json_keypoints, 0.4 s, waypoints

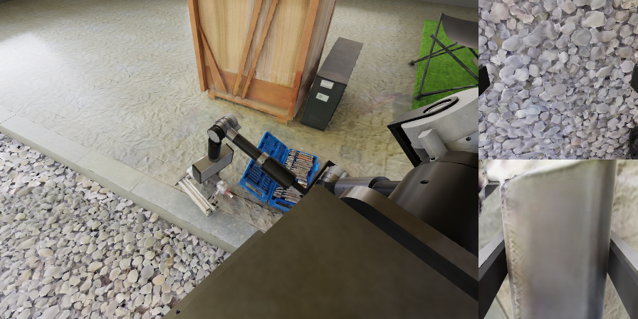R 597 -330 60, 19 0 -98, 0 -100 0, 44. L 531 415 212, -1 0 -100, -1 -100 0, 82. Base. Head -42 50. Camera 126 -53 822, 48 -43 -77, -67 -74 0
{"right": {"points": [573.8, -330.3, 177.8, 597.0, -298.2, 60.0, 597.3, -362.5, 60.1]}, "left": {"points": [532.5, 414.4, 331.8, 530.4, 363.9, 211.7, 531.8, 465.8, 212.0]}, "base": [0.0, 0.0, 0.000], "head": [-0.729, 0.872]}

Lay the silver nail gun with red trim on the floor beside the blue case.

{"right": {"points": [554.4, -325.1, 176.4, 577.8, -315.3, 58.7, 577.9, -335.3, 58.8]}, "left": {"points": [532.6, 414.4, 331.6, 530.3, 364.0, 211.4, 531.7, 465.9, 211.9]}, "base": [-0.1, 0.0, -0.001], "head": [-0.727, 0.872]}
